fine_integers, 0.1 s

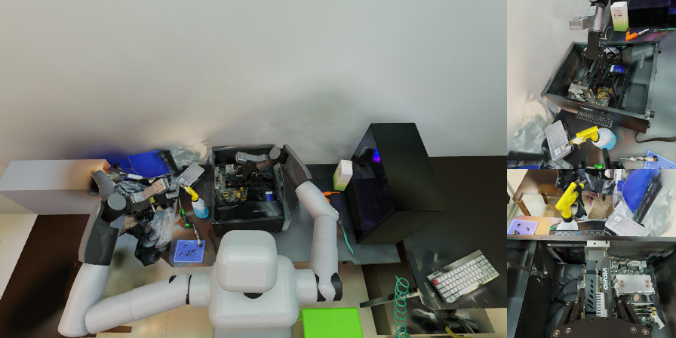R 541 64 221, -1 73 -68, 100 5 3, 36. L 373 319 366, 50 -52 -69, -85 -42 -31, 23. Camera -120 5 1346, 53 -1 -85, -2 -100 0
54096,6369,22131,-16824,-17884,-7695,3592,37275,31949,36632,22490,-16046,11671,2309

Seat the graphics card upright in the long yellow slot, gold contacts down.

54278,6658,20490,-16853,-17858,-7619,0,37282,31945,36640,22500,-16035,11649,2352
